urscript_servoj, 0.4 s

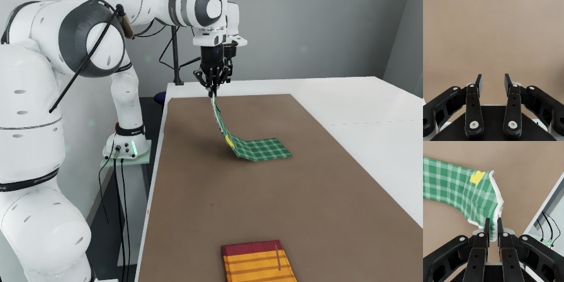R joints 45 10 9 -88 -1 98 122, 368 90 281, 1 0 -100, -93 -37 -1, 12. L joints 2 -13 6 -125 1 113 13, 478 516 201, 0 0 -100, -3 -100 0, 41. Camera 297 -800 595, 7 87 -49, 100 -8 0
servoj([0.7769, 0.1740, 0.1526, -1.5300, -0.0252, 1.7055, 2.1363]) # right
rq_move(219) # right
servoj([0.0399, -0.2253, 0.1089, -2.1793, 0.0193, 1.9764, 0.2268]) # left
rq_move(137) # left

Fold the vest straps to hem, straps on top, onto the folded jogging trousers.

servoj([0.7134, 0.0250, 0.1283, -1.6267, 0.0010, 1.6400, 1.8443]) # right
rq_move(255) # right
rq_move(138) # left
